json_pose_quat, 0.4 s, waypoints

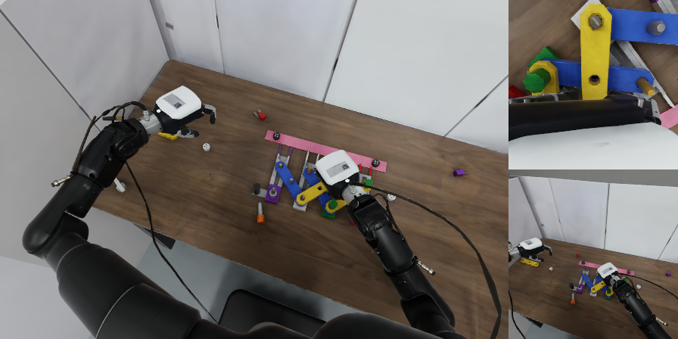R 433 7 42, 0 1 -100, 65 76 1, 36, tips -47 130 169, -44 182 167, -39 122 101, -55 121 97, -76 122 92. L 451 369 134, 16 -28 -95, 77 -56 29, 41, tips 30 127 177, 28 184 175, 27 120 107, 46 120 106, 67 124 106. Camera 56 99 807, 42 13 -90, 31 -95 0
{"right": {"position": [0.433, 0.007, 0.042], "rotation": [0.001, -0.346, -0.938, -0.005], "gripper": 0.036, "thumb": [-0.047, 0.130, 0.169], "index": [-0.044, 0.182, 0.167], "middle": [-0.039, 0.122, 0.101], "ring": [-0.055, 0.121, 0.097], "little": [-0.076, 0.122, 0.092]}, "left": {"position": [0.451, 0.369, 0.134], "rotation": [0.163, 0.884, 0.439, 0.007], "gripper": 0.041, "thumb": [0.030, 0.127, 0.177], "index": [0.028, 0.184, 0.175], "middle": [0.027, 0.120, 0.107], "ring": [0.046, 0.120, 0.106], "little": [0.067, 0.124, 0.106]}}

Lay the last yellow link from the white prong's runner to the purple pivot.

{"right": {"position": [0.431, -0.048, 0.091], "rotation": [0.001, -0.360, -0.932, -0.034], "gripper": 0.045, "thumb": [-0.047, 0.131, 0.169]}, "left": {"position": [0.463, 0.461, 0.080], "rotation": [0.028, 0.810, 0.581, 0.076], "gripper": 0.051, "thumb": [0.030, 0.127, 0.178], "index": [0.028, 0.185, 0.175]}}
